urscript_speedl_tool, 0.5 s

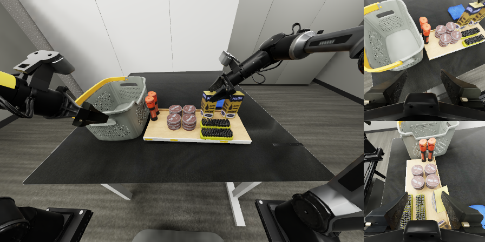R 128 224 413, -71 70 7, 13 3 99, 83. L -256 188 233, 22 80 56, 93 0 -37, 83. Camera 439, -1 68 73, 100 1 0

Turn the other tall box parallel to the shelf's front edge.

speedl(in_tool([-0.022, -0.034, -0.033, -0.27, -0.01, 0.27]), a=5) # right
rq_move(53) # right
speedl(in_tool([0.000, 0.000, 0.000, 0.00, 0.00, 0.00]), a=5) # left
rq_move(54) # left
